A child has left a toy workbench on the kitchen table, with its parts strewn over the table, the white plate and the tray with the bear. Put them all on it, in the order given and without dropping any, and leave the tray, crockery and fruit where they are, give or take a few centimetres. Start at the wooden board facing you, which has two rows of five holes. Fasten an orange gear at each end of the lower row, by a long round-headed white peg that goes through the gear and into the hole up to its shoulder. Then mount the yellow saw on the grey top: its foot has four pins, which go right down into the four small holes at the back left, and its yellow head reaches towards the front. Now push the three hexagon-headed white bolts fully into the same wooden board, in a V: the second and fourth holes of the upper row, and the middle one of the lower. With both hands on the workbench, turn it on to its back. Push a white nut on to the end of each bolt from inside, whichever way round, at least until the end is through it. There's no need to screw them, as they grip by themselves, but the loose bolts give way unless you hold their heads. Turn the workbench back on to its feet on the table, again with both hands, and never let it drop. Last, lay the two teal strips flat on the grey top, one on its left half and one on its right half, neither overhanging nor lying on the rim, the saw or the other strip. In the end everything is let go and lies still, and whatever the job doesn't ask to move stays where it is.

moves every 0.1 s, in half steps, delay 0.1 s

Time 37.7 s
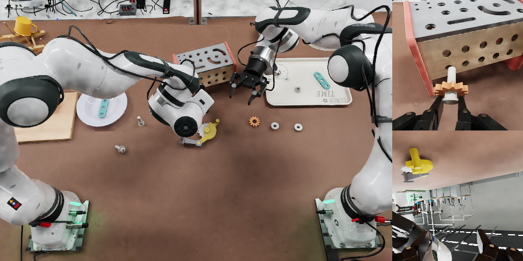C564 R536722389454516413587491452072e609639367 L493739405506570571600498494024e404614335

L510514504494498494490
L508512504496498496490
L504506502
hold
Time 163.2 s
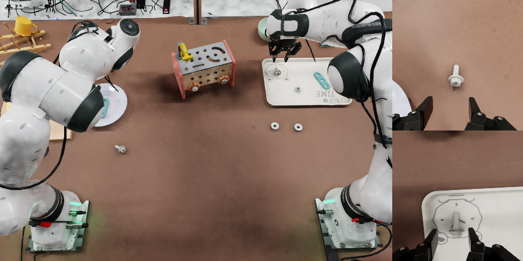C564 R589743457500600499600500498048e600622352 L401744453458587526554501584054e417625336

Le476486512
Le452474524
Le426464534
L508496500498500492500e406456542
L508484504498500492500e394454541
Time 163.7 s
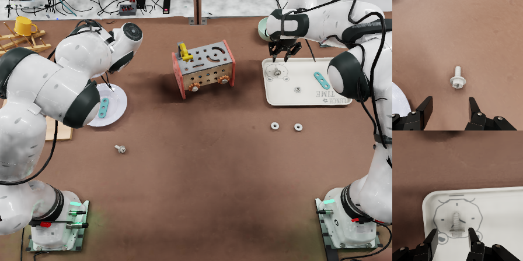C564 R589743457500600499600500498048e600622352 L400746453455585527554502584054e415624338

L504476506500498494500e392458539
L502480502e398468537
L502494498
L502510496
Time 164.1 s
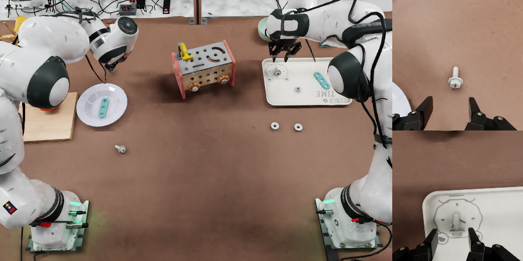C564 R589743457500600499600500498048e600622351 L400742454459587526554500584054e398617344

L502522496
L504522498
L504518500
L500510504
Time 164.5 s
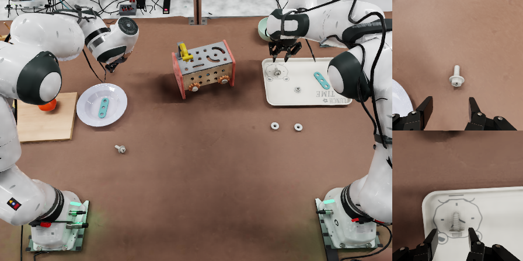C564 R589743457500600499600500498048e600622351 L401744453459587526553500585054e394616345

L496500508
L496494510
L496494508
L496496506
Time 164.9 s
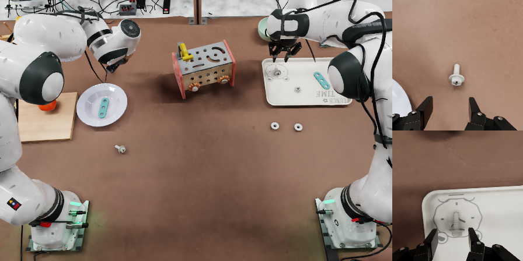C564 R589743457500600499600500498048e600622351 L401744453458587526553501585054e395617346

hold
hold
hold
L502502498
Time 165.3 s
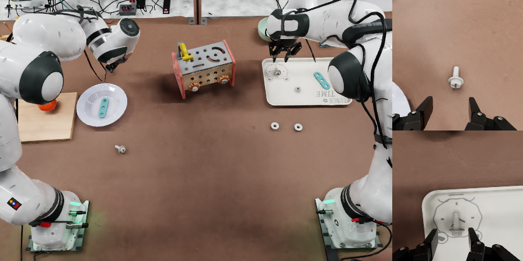C564 R589743457500600499600500498048e600622351 L400744454457587526553500585054e395617346

L504502498
hold
hold
hold
hold
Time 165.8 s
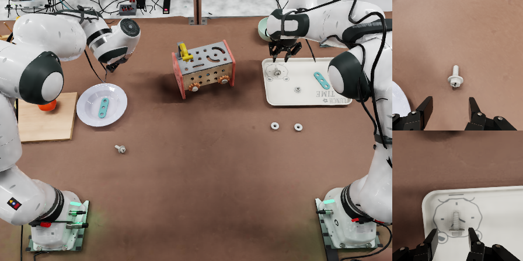C564 R589743457500600499600500498048e600622351 L401744454458587526553500585054e395617346

hold
L488522508
L480542516
L480544518
L482548524
L486544526
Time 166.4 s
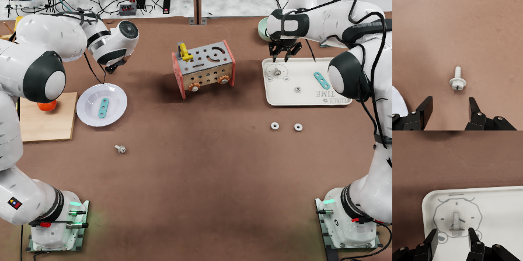C564 R589743457500600499600500498048e600622351 L398749454457587525553501585054e395619348

L490534524
L492528522
L492524520
L492518518
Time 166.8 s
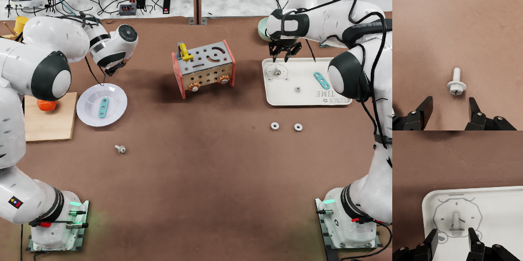C564 R589743457500600499600500498048e600622351 L396755456457587525553502585054e395623352

L494512516
L494510516
L494510516
L494512516
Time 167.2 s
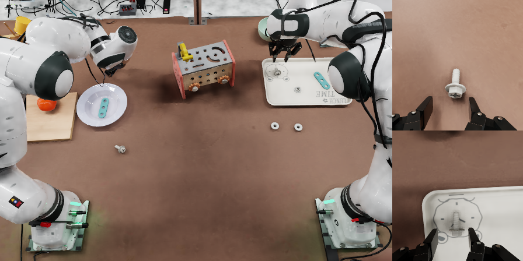C564 R589743457500600499600500498048e600622351 L395757457457587525553502585054e396625353

L494514516
L494512514
L496506514
L498502512
